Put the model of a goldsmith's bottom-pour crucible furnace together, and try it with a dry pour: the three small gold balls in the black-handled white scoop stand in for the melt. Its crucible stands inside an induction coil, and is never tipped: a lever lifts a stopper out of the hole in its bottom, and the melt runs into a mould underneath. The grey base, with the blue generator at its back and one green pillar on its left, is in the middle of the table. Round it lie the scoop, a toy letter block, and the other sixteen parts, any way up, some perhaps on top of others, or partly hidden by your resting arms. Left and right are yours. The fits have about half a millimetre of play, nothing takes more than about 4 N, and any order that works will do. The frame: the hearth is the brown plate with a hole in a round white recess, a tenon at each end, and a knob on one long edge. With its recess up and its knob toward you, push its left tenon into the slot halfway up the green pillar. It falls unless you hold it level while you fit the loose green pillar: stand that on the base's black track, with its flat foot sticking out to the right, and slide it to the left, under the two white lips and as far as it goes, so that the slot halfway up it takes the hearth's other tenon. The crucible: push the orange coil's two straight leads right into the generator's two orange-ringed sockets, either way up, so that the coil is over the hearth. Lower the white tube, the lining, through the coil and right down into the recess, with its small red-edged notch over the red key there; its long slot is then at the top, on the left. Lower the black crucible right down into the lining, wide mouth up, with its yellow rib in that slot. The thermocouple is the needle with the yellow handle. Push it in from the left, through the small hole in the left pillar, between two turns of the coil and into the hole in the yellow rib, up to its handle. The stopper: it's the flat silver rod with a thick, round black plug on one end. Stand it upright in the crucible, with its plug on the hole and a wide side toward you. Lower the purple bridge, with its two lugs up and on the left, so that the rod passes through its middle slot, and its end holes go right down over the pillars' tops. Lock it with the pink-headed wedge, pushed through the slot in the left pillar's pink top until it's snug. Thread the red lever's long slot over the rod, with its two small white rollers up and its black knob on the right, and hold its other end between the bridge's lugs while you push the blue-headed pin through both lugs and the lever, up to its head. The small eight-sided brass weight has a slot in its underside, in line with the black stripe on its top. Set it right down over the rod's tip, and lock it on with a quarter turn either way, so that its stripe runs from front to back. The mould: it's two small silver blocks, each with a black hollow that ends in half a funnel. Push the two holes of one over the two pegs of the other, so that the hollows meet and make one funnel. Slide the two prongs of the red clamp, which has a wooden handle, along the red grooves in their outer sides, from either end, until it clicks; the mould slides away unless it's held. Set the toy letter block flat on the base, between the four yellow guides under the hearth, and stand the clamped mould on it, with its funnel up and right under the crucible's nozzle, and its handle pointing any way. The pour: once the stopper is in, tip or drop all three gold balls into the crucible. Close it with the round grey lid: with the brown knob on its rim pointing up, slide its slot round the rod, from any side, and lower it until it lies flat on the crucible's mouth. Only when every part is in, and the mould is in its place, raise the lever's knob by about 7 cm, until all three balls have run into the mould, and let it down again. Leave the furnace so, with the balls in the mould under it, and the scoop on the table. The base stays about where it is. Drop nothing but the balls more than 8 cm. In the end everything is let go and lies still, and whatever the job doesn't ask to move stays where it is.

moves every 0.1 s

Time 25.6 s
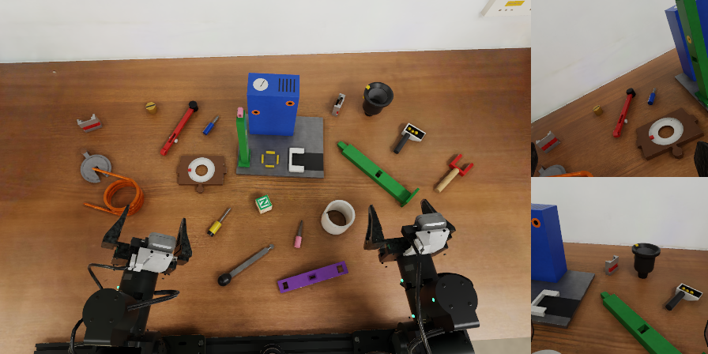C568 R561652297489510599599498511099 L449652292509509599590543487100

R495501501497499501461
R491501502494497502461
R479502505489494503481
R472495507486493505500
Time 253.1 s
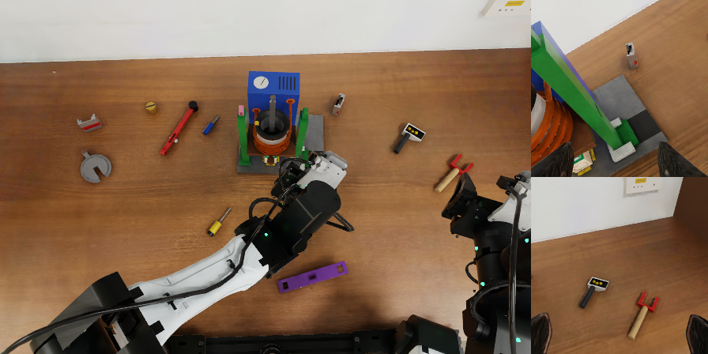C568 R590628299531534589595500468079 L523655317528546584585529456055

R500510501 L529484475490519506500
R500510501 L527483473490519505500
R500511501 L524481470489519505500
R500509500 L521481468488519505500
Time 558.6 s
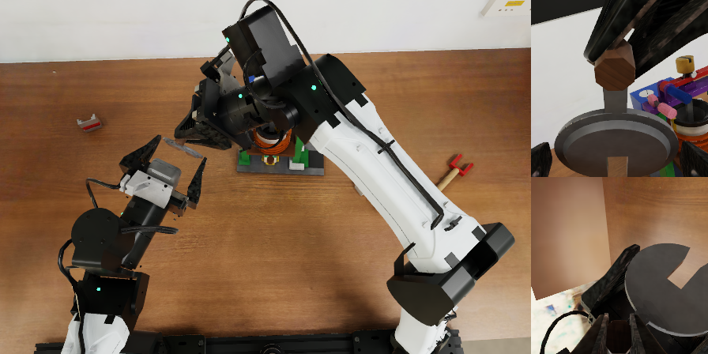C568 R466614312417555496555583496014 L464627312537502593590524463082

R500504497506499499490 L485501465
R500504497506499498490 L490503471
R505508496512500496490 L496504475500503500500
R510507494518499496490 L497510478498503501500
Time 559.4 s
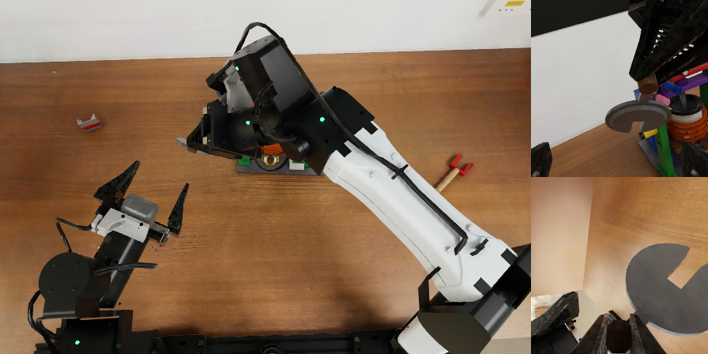C568 R470620311420558512560577522014 L459624300536499593590525465082

R521510489528499491490 L502511498
R521513489528500490490 L502510498
R523515489528499489490 L501508498
R524516490528499489490 L501504499
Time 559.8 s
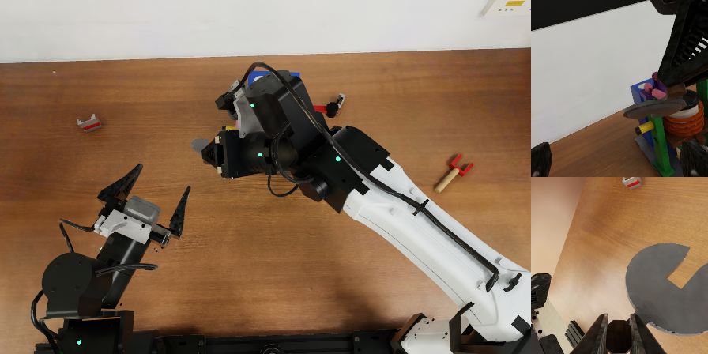C568 R476625308424559526564564542014 L459626300537501593590524464082

R526518491528499488490 L500502499
R527521490527499488490
R529523489527499487490
R530524488527500486490
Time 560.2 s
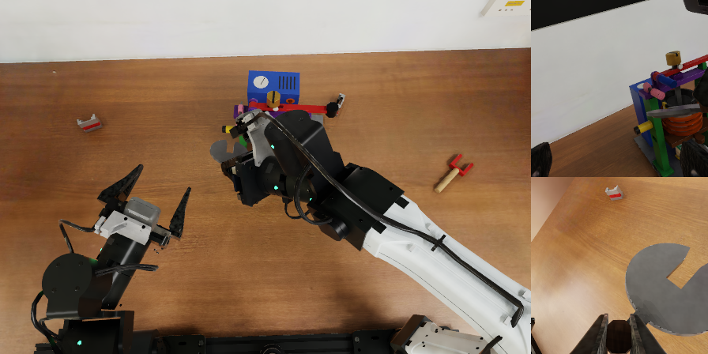C568 R483631306429558540568544558014 L459626299538501593590524463082

R532525488526500485490
R533526488526501485490
R533525490524501485490
R530523491521501486490
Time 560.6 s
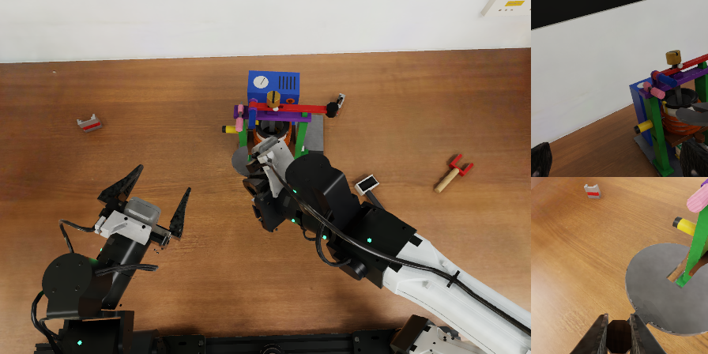C568 R491639303434555551571523566014 L459626299538501593590524463082

R526519493518501488490
R518513495512501491490
R514510500509501493490
R511507504507502495490
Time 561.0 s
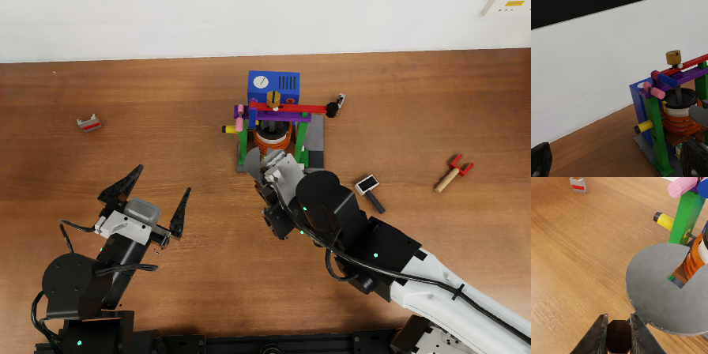C568 R496643302439553558572507569014 L459626299538501593590524463082

R512508505506502496490
R512509505505502496490
R513509505504502497490
R511509506503502497490
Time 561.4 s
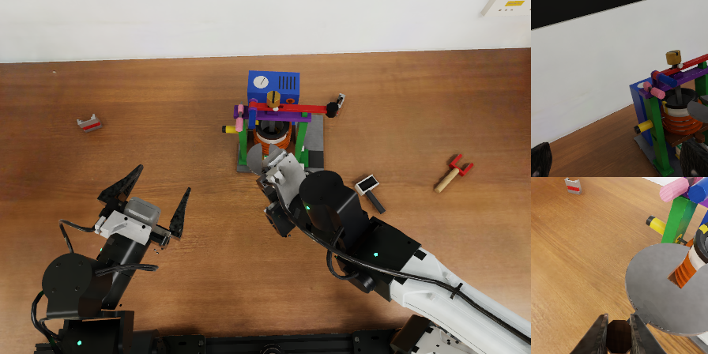C568 R498643304440552561572502569015 L459626299538501593590524463082

R509508506502502498490
R507508506
R506509505
R504510503
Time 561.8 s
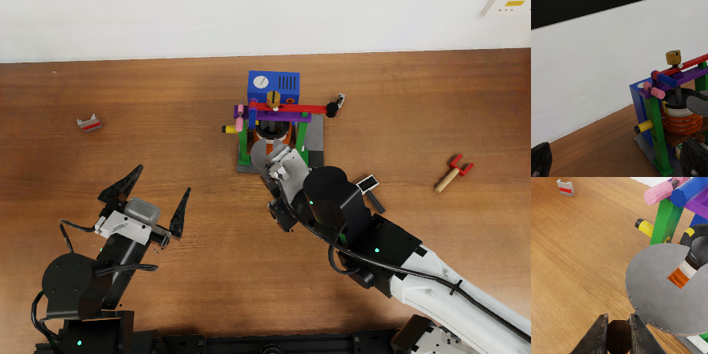C568 R499643307441551563573500568015 L459626299538501593590524463082

R503508500
R502506499
R503506499
R503506499
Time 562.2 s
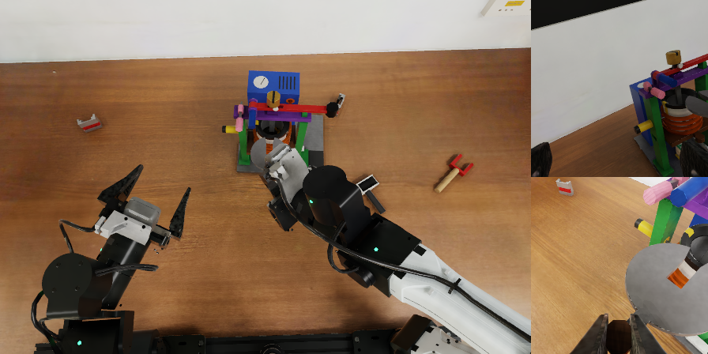C568 R499644307441551563573500568015 L459626299538501593590524463082

R503507499
R503506499
R502503499
R501502499
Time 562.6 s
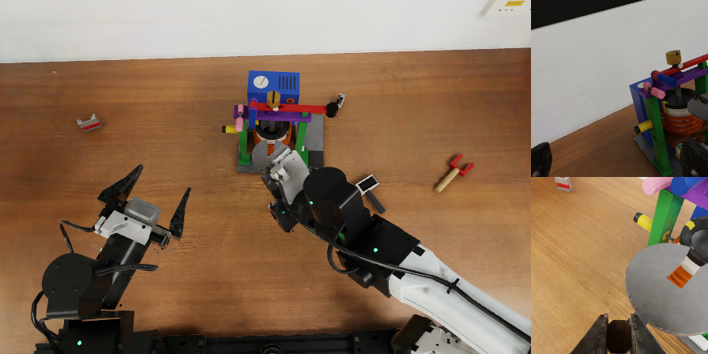C568 R500645307442552563573500568015 L459626299538501593590524463082

hold
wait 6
R500499502
R500499503
R500499508
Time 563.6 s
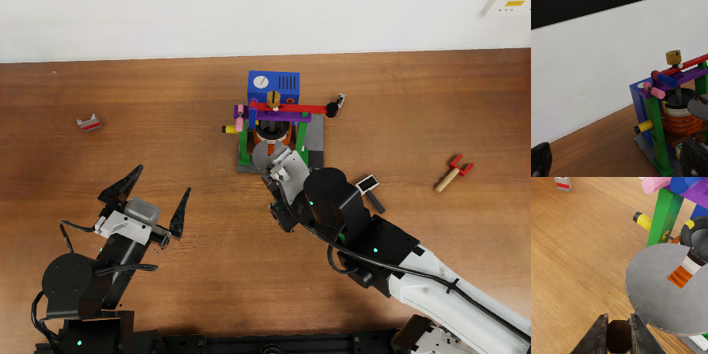C568 R500645307442551563573500568015 L459626299538501593590524463082

R501499512
R500500515
R497499516
R495495517
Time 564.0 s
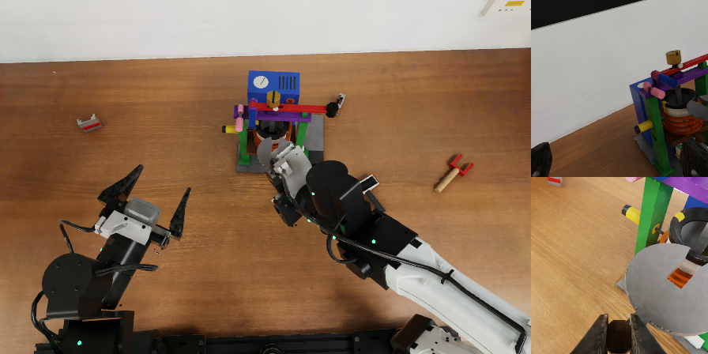C568 R502648310443553563574500567015 L459626299538501593590524463082

R494490517
R494488515502499502490
R495490514
R496491515
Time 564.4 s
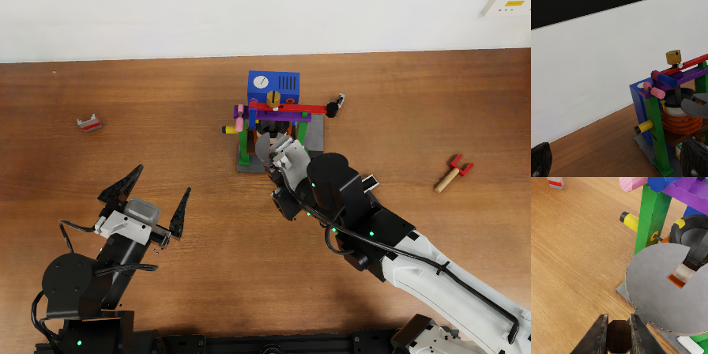C568 R501648312442553562573500568015 L459626299538501593590524463082

R497492517
R497492515
R496491513
R496491512
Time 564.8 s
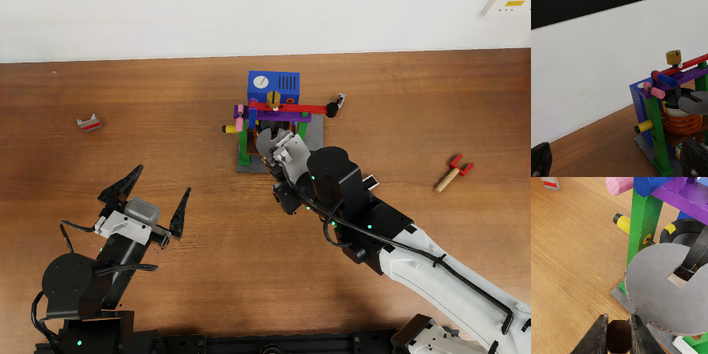C568 R502648315443553563574500567015 L459626299538501593590524463082

R496491511
R495491509
R495491507
R495491507
R495491507
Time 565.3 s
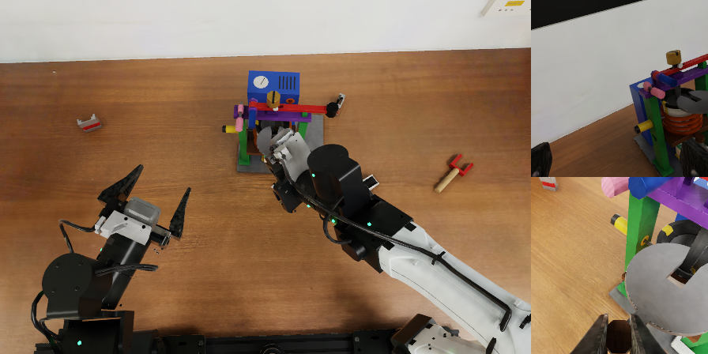C568 R501648316443553563574500567015 L459626299538501593590524463082

R495491507
R496492505
R498494503
R499497502
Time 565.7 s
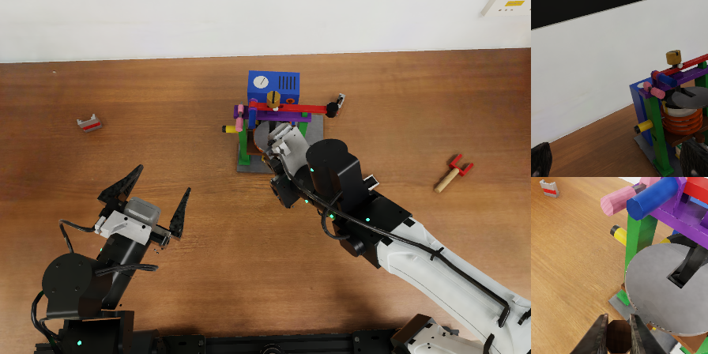C568 R500646317442551563574500568015 L459626299538501593590524463082

hold
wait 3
R500500502
R500500504
R501501508
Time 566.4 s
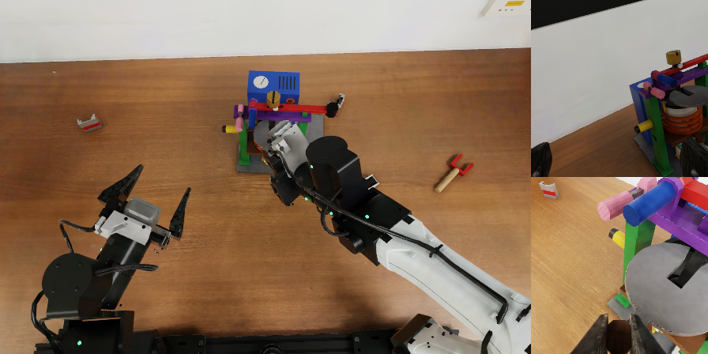C568 R500645319442551563574500568015 L459626299538501593590524463082

R501502511
R500501513
R499500512
R500499509
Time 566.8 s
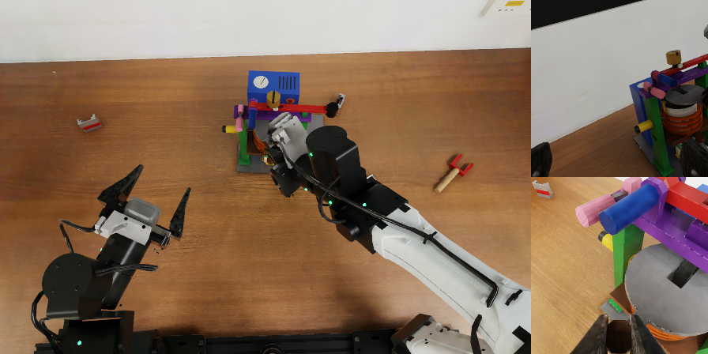C568 R501646323442552563574501567015 L459626299538501593590524463082

R500499508
R500499508
R500499509
R499499507
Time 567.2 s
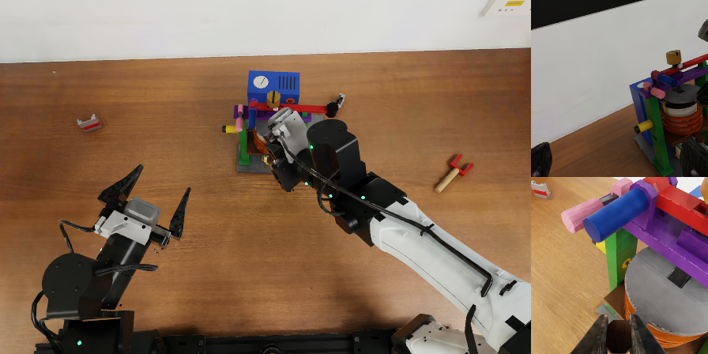C568 R501647325442552563574501568015 L459626299538501593590524463082

R499498507
R499498507
R500498505
R500498502
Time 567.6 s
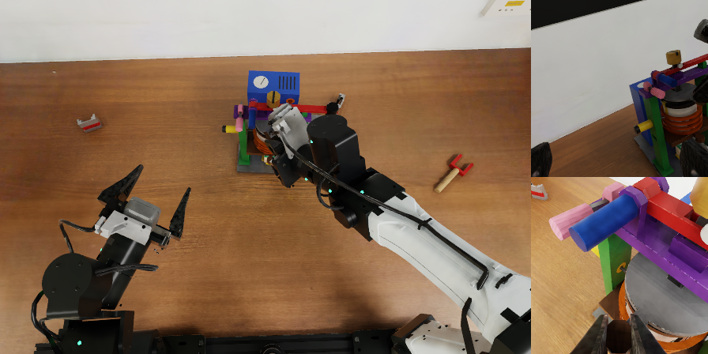C568 R501647327442552563574501567015 L459626299538501593590524463082

R499498501
R499498501
R499498501
hold
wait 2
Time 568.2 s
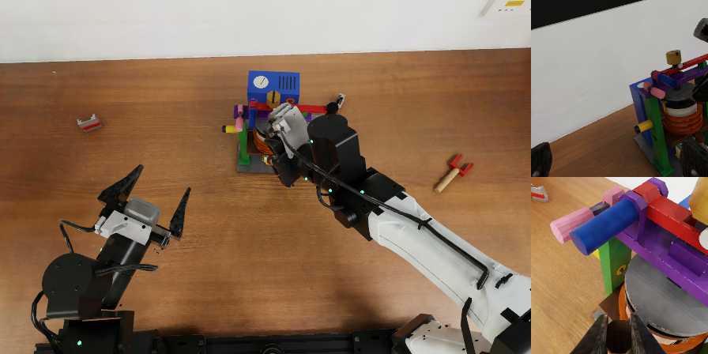C568 R501646327442552563574501568015 L459626299538501593590524463082

hold
hold
R501508498499499499490
R502515496
R504520495498500498490
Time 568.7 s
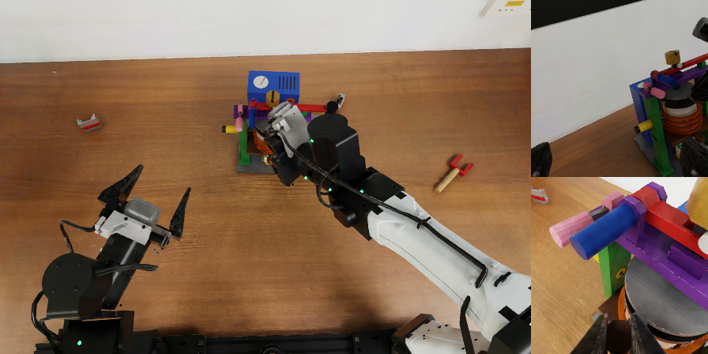C568 R500646328441551563573500568015 L459626299538501593590524463082

R504521493497500497490
R504524493496500497490
R504526493496500498490
R503519496498500498490
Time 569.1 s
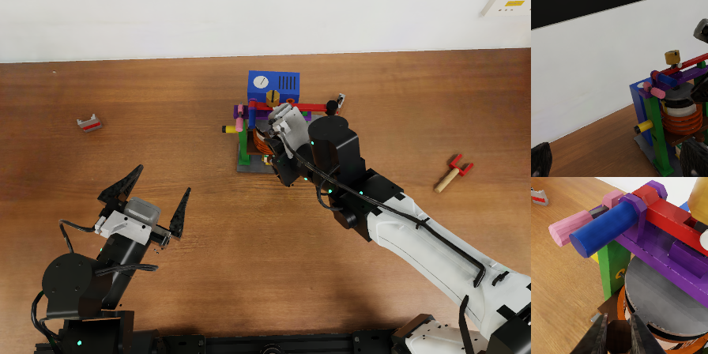C568 R500646328441549564573500568015 L459626299538501593590524463082

R501511498499500499490
R501511498
R501511498
R501511498
R501511498
R501511498
R501511498
R501511498
R501511498
R501511498
R501511498
R501511498
R501511498
R501511498
R501511498
R501511498
R501511498
R501511498
R501511498
R501511498
R501511498
R501511498
R501511498
R501511498
R501511498
R501510498
R502508498
R502506497498499499490
R502504497
R501503497
